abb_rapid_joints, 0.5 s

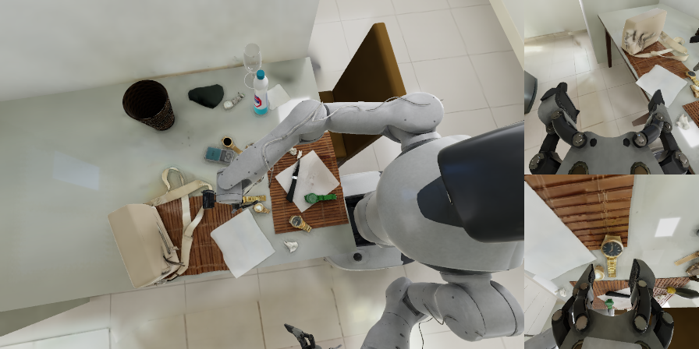R joints -1 -75 3 -49 -5 38 84, 542 -140 67, -1 0 -100, -5 -100 0, 60. L joints 83 -84 -122 -128 51 -32 -63, 456 339 248, 93 -26 -27, -27 -96 -1, 121. Camera 459 14 1021, -2 -24 -97, -99 13 -1
T_ROB_R: MoveAbsJ [-1.0,-75.0,3.2,-48.8,-5.3,38.0,83.8], vmax, fine, tool0;
T_ROB_R: g_MoveTo 60.5;
T_ROB_L: MoveAbsJ [83.0,-84.3,-122.1,-127.7,51.2,-32.5,-63.4], vmax, fine, tool0;
T_ROB_L: g_MoveTo 120.6;

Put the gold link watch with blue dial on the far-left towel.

T_ROB_R: MoveAbsJ [-2.9,-76.6,3.2,-45.5,-5.1,36.6,81.3], vmax, fine, tool0;
T_ROB_R: g_MoveTo 59.9;
